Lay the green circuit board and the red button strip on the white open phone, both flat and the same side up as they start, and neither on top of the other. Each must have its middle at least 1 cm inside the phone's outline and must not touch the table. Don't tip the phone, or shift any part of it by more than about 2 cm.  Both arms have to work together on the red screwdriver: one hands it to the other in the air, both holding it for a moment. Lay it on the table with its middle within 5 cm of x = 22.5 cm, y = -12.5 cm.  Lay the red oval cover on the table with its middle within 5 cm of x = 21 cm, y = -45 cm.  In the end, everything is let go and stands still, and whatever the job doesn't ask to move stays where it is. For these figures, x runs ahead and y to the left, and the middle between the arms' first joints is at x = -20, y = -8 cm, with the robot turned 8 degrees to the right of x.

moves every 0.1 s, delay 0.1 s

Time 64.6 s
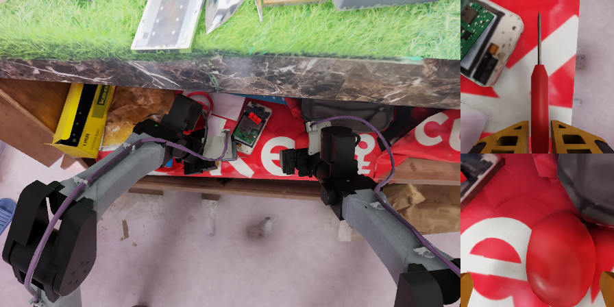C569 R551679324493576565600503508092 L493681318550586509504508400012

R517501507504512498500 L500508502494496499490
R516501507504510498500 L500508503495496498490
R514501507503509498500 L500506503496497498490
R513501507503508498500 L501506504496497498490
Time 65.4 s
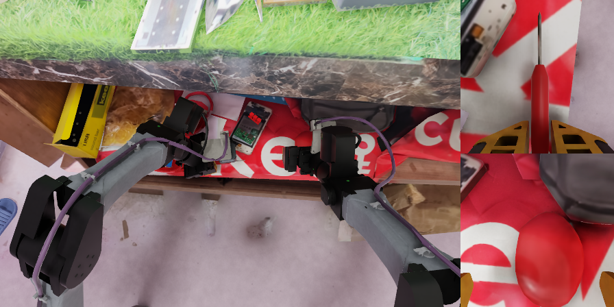C569 R553679325499575566600502500092 L492685317548588506507502400012

R508503504502504499500 L502501505499498497490
R506504502 L502501504499499497490
R503504499 L502502504499499498490
R500503498 L502501504
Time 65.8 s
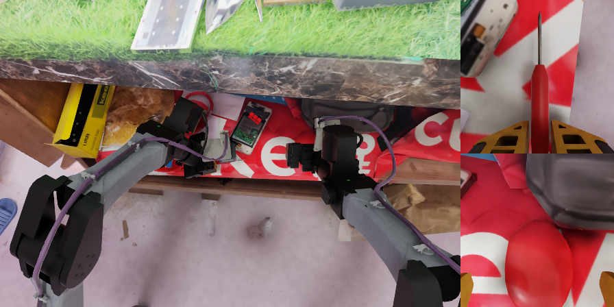C569 R556678327502573568600501496092 L492685317548588506508502400012

R499504497 L503500503
R499504497 L503498503
R499504497 L503498503
R499503497 L502498503
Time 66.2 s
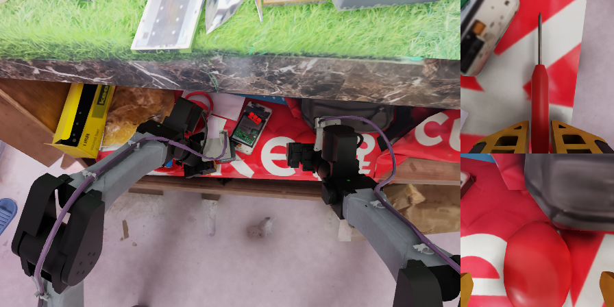C569 R556678327503573568600501495092 L492686317549587505509501400012

R499503498 L502498502
R499502498
hold
hold
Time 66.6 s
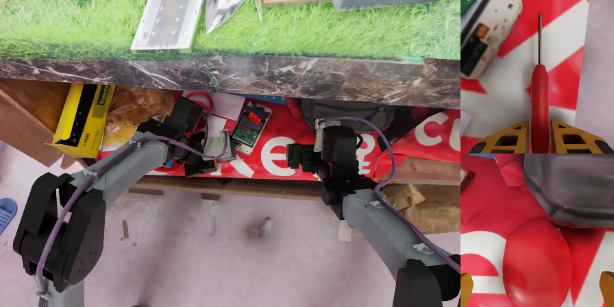C569 R556679326503573568600501495092 L493686318549587505509501400012

hold
hold
R499503503500501500500 L500500499500500500525
R500507505500502500500 L500500499500500500525
R500515510500505500500 L500500499500500500520
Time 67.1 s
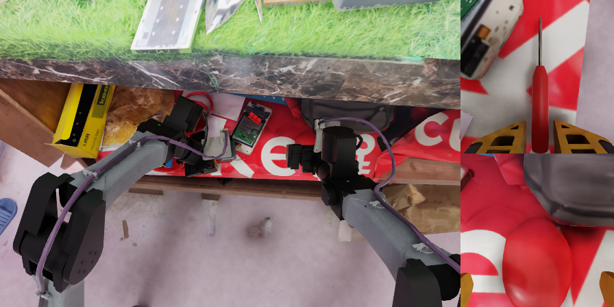C569 R556680326503574567600501495092 L493686318549587505509501400025

R501519515501507500500
R502517517502507500500
R500511518504506500500
R498500519507504500500 L500494499
